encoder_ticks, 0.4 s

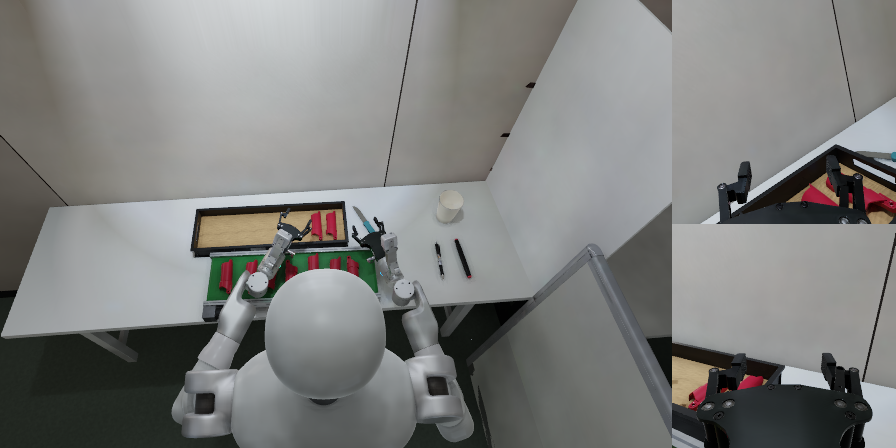R joints 0 21 -13 -101 18 2 5, 550 -156 142, 93 35 5, 35 -94 6, 71. L joints -13 22 27 -95 -12 2 -1, 577 65 162, 88 -48 8, -45 -86 -23, 71. Camera -149 -12 1237, 54 -4 -84, -5 -100 1
2045,2286,1897,895,2254,2071,2104,71,1902,2299,2359,968,1906,2069,2031,71

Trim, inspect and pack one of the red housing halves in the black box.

2084,2307,1906,876,2283,2189,2119,71,1945,2330,2325,869,1869,2187,2050,71
